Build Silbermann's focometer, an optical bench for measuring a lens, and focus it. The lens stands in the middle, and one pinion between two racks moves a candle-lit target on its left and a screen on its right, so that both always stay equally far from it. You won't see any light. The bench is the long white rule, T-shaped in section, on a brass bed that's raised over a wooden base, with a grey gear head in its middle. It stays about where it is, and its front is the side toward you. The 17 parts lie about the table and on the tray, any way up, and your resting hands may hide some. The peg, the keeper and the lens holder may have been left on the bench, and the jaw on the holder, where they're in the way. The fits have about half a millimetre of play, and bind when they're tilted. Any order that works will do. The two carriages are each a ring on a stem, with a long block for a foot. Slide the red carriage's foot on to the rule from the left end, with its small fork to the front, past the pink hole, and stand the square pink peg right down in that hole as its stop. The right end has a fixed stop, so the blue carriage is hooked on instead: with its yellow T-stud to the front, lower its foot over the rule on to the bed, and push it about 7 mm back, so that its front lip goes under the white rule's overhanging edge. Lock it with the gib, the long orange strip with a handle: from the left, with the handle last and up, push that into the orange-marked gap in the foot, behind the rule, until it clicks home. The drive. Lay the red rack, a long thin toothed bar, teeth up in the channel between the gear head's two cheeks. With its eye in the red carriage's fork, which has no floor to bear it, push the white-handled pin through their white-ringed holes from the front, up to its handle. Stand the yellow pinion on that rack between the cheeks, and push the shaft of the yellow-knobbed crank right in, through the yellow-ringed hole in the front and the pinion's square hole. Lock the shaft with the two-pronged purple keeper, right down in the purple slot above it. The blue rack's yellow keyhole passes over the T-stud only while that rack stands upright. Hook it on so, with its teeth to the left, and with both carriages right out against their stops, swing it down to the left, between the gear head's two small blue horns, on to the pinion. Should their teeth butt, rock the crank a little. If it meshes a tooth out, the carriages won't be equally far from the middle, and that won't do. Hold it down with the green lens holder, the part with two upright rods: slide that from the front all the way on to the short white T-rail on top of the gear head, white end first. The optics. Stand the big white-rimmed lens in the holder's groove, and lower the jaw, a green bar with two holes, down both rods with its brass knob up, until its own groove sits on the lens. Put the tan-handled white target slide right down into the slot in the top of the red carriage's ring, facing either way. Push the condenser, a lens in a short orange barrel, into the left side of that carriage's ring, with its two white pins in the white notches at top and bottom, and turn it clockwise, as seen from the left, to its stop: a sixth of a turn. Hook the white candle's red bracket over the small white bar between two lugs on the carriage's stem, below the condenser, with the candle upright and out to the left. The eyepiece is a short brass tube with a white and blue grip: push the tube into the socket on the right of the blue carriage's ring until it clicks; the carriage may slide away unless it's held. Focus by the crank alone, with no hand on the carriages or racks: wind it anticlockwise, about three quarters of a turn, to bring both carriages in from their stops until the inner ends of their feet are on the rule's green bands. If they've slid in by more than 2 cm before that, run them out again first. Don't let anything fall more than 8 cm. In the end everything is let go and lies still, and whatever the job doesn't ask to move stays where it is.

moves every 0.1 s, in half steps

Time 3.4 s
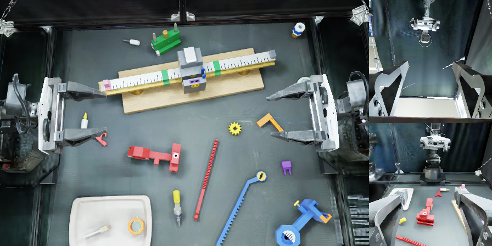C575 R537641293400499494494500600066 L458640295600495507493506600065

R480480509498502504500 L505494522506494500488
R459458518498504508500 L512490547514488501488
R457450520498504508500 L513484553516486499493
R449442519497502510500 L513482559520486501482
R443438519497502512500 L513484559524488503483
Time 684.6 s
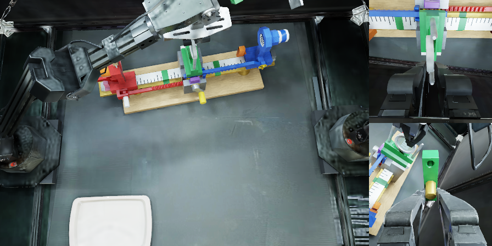C575 R529649370415551488457445572015 L501667350493597525402498480008

R498506504 L498484498
R498506504 L498484498
R498506504 L498484498
R498506504 L498484498
R500506506 L498484498
R498506506 L498482498
R500508506 L498482498
R498506506 L498484498
R498506506 L496482498498506498493
R498508506 L492478496496510500493
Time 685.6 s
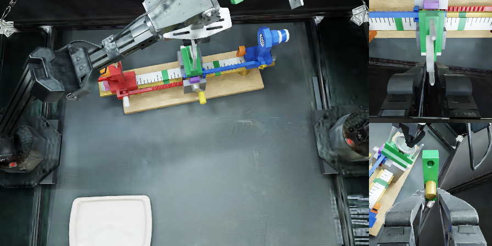C575 R529649370415551488457446572015 L501667350493597524402497482008

R498506506 L494484496496508500493
R498508506 L498490498
R498508506 L500492500
R498508506 L498492500
R498508506 L498490502
R498508506 L498490502
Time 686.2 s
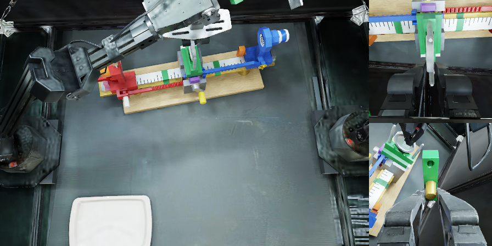C575 R529649370415551487457446573015 L501667349493597523401496485008

R498504504 L496490502
L498490502
L498490502
L498490502
L496488502
L498488502
L498490500
L498488502
L498490502
L496490502
L498490502
L498490500
L498490500
L498490500
L496488502
L498490500
L498490500
L496488502
L498490500
L498490502
L498490502
L496490500
L496488500
L496492500
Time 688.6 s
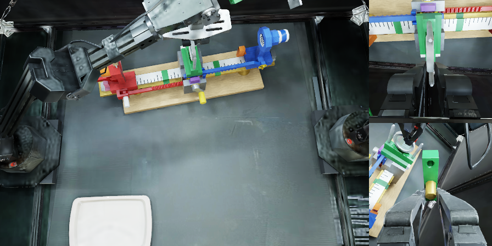C575 R529650371415550487457447573015 L501667349492597523401496485008

L496498500
L496496500502500496493
L498496500
L498498500
L498500500
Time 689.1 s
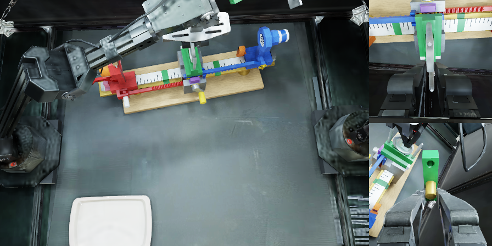C575 R529650371415550487457447573015 L501670349493597523401496486008

L498502500502498498493
L498498500
L498498498
L498498498
L500498500
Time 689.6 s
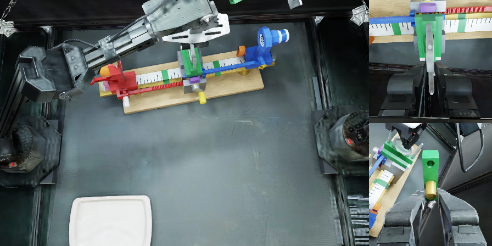C575 R529650371415550487457447573015 L500671349493597524401496485008

hold
hold
hold
hold
L500498500500500500532
L500498500500500500532
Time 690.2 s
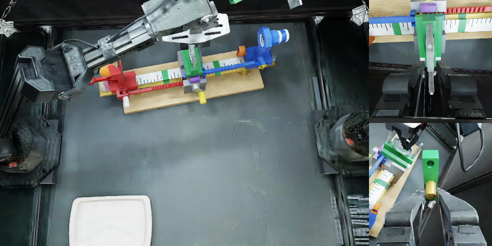C575 R529650371415550487457447573015 L500671349493597524401497485025

L498498500500500500523
hold
hold
L498496498
L498496498
L498496498
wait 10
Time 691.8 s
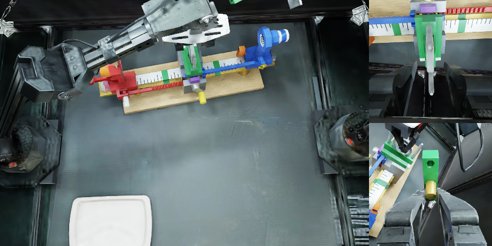C575 R529650371415550487457447573015 L500671349493597524401497485038

hold
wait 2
R498476492502498498490 L496484494
R497452486504494496490 L493466486
R489460479507486488490 L487458477500504498500
R481478473509480484490 L485456471500508498500
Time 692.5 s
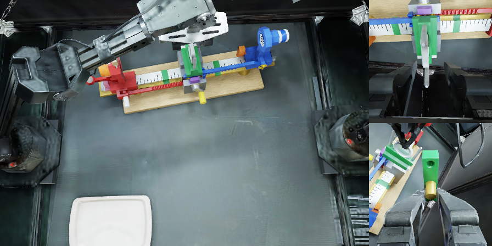C575 R528645370417554484453448571015 L499665346494597524401497485038

R474502467513472479490 L484458461500516498500
R470518462515468475490 L484464453498522498500
R472524465519468473490 L491462443498532496500
R472524465521468473490 L495460440498540494500
R476522467521470473490 L495460438500544492500
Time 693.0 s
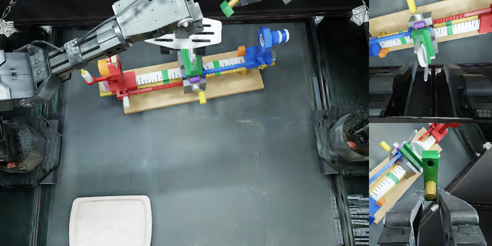C575 R523648363433570475430452552015 L496654335503597525400501507038

R476522469521470473490 L493462438500544492500
R477520473523470473490 L489464437500544492500
R477518475523472473490 L487466435500544492500
R477516479525472473490 L483470437500544492500
R477514479527472475490 L483472437500544492500
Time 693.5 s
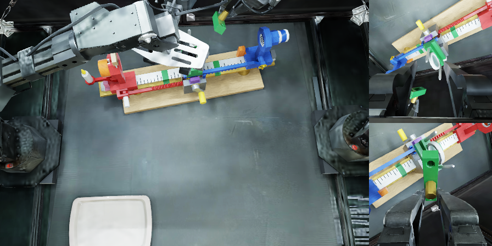C575 R518653358454586476412461528015 L492643321519595523409509540038

R475510481529474475490 L479476439502544492500
R473508481531476476490 L479478437502542494500
R475504483533476476490 L475480437502544492500
R473502485533476476490 L473484437504544492500
R471496484535478478490 L473488441504544492500
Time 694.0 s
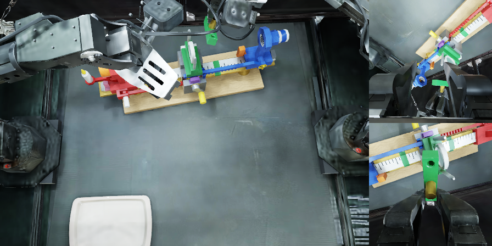C575 R512654355475596490403475504015 L484634308534592518428514568038

R471492484535480478490 L471490440504544492500
R469484484539482480490 L469494442504542492500
R465480482541482482490 L469496444506542492500
R465476480541484484490 L469500442506542492500
R465472480541486484490 L469502444507542490500
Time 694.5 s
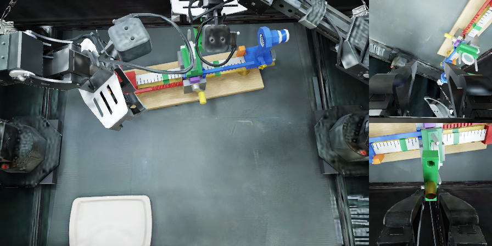C575 R504652351489598513401491487015 L474627295548587510455515588038

R473480483535490488490 L465506446508542490500
R479490487528492491490 L465508448508542490500
R492494494520496497490 L468512452508540492500
R502494498512498501490 L474516459506534494500
R508496500508498500490 L482520465506528496500
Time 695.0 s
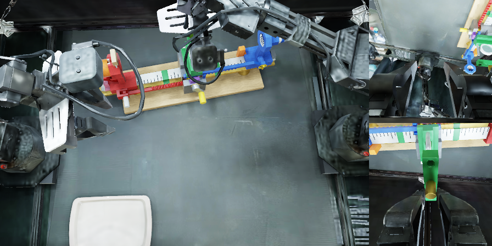C575 R500653348493596526402498483015 L463624286559581500483512598038

R510492501506498502490 L489522471504522498500
R508484500506498504490 L495524476504520500500
R508484502506500502490 L501524480504516500500
R508482500506498502490 L505524482504514502500
R508484500 L505526482502512502500
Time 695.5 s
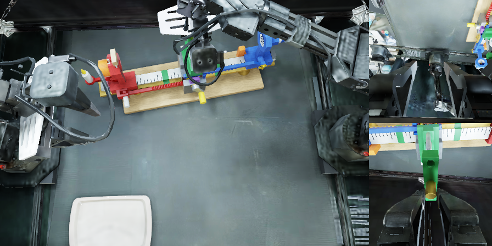C575 R500654348493596526402498483015 L458623282564577496496509599038

R508484500 L511526487502508504500
R506486500 L511526487502508506500
R504490500504498500490 L509526484502510504500
R502490500 L509526486502510504500
R504490500 L515526489502506506500
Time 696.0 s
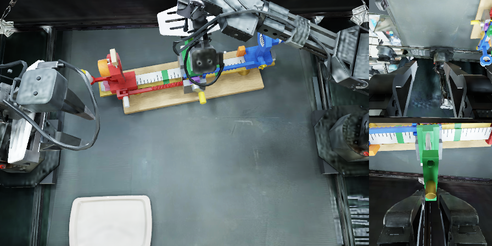C575 R500655348493596526402498483015 L456623281566575493501508600038

R504490502 L518526493502504508500
R504490502 L520526493502502508500
R504490502 L520526495500502508500
R504490500 L520526493500502508500
R504488502 L520528495500502508500
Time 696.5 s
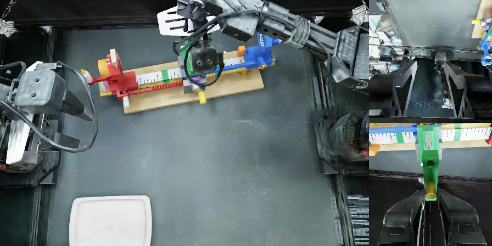C575 R500655348493596526402498483015 L456623280566575493502508600038

R504490502 L520526495500502508500
R504490502 L520526497502500508500
R502488502 L520526497502500508500
R504490502 L520526497502500508500
R504490502 L520526495499502510500
